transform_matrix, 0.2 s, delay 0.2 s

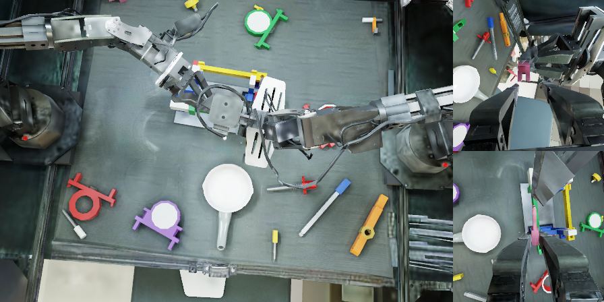R -27 -21 264, 31 48 -82, 95 -17 26, 8. L -18 32 288, -43 -82 -37, -24 -29 93, 29. Camera -272 -11 1031, 23 1 -97, 7 -100 0
right matrix: 0.013 0.949 0.315 -0.027 0.861 -0.170 0.479 -0.021 0.508 0.265 -0.820 0.264; gripper: 0.008
left matrix: 0.868 -0.241 -0.433 -0.018 -0.490 -0.287 -0.823 0.032 0.074 0.927 -0.368 0.288; gripper: 0.029

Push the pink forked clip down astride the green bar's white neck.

right matrix: -0.349 0.775 0.526 -0.007 0.933 0.232 0.277 -0.033 0.092 0.587 -0.804 0.226; gripper: 0.000
left matrix: 0.865 0.143 -0.480 -0.003 -0.392 -0.405 -0.826 0.076 -0.312 0.903 -0.294 0.275
